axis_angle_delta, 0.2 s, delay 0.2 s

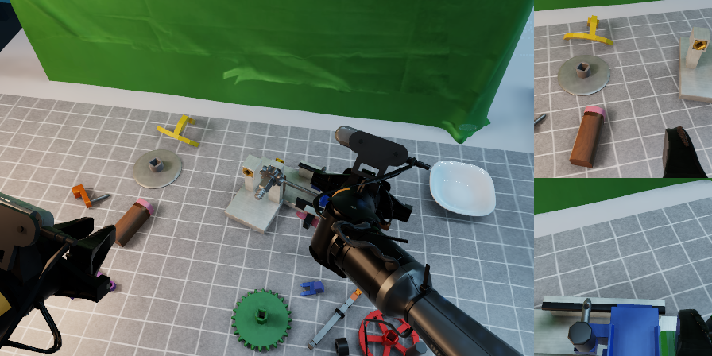R 462 -110 159, 77 -25 -59, -31 -95 1, 11. L 270 236 243, 84 -18 -52, -21 -98 0, 27. Camera 93 -7 661, 57 9 -82, 16 -99 0

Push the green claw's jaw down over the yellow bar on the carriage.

right position: -1.2 -0.2 -0.2; rotation: -0.56 -0.47 -0.68 1.0; gripper: 0.0
left position: -0.4 0.5 -0.7; rotation: 0.72 0.69 0.10 2.2; gripper: 2.6
